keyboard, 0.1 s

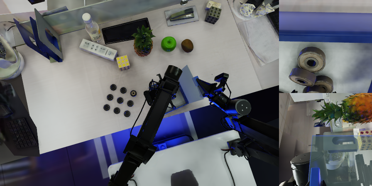R 253 707 145, -76 -5 64, -11 99 -5, 8. L 141 854 122, 12 99 4, -37 1 93, 30. Camera 882, 1 99 13, 100 -1 0

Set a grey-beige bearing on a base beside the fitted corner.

R> x8 L> d1 x19
